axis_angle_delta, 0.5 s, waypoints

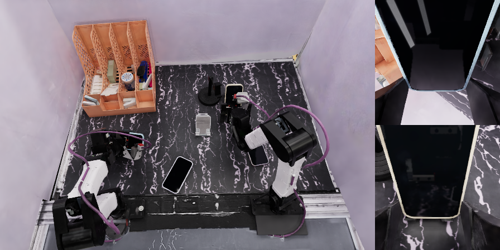R 420 -177 52, 96 -2 -28, -2 -100 1, 76. L 278 346 59, 68 -10 -73, -71 13 -69, 76. Camera -183 17 957, 50 1 -86, -2 -100 -3

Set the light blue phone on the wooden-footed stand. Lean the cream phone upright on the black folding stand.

right position: 0.9 -0.3 -0.3; rotation: -0.45 -0.83 -0.33 2.0; gripper: 4.0
left position: -0.2 -0.5 -1.1; rotation: -0.69 -0.54 -0.49 2.0; gripper: 4.0
